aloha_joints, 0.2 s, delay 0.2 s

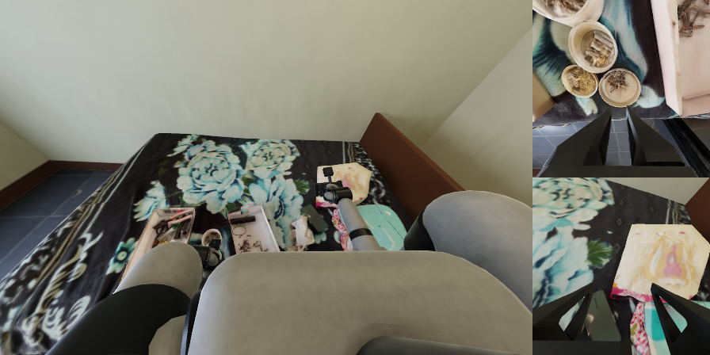R joints 6 15 0 -98 1 40 1, 584 -284 200, 73 -14 -67, 0 -98 21, 89. L joints 46 29 9 -131 8 79 -8, 208 264 78, 1 0 -100, -6 -100 0, 22. Torso joints 684. Base. Camera 67 59 824, 68 -2 -73, -1 -100 2
[0.797, 0.505, 0.153, -2.293, 0.132, 1.381, -0.142, 0.24, 0.113, 0.254, 0.007, -1.708, 0.015, 0.703, 0.018, 0.99, 0.684, 0.000, 0.000, 0.000]

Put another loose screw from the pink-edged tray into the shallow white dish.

[0.798, 0.522, 0.155, -2.293, 0.191, 1.381, -0.102, 0.25, 0.113, 0.254, 0.007, -1.708, 0.015, 0.703, 0.018, 0.99, 0.684, 0.000, 0.000, 0.000]
